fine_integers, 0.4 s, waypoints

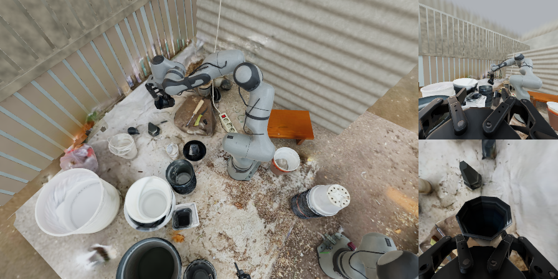R 71 -952 178, 2 -6 -100, -13 -99 6, 77. L 435 -70 426, -32 -94 10, -95 32 1, 88. Camera 416 -161 1224, -31 -34 -89, -74 67 0
7136,-95208,17776,30734,-1995,379,7709,43471,-7017,42580,9071,-12601,9949,8820

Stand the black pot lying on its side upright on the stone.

4729,-91382,18218,29270,-3476,6836,3661,43473,-7023,42589,9071,-12603,9946,8820
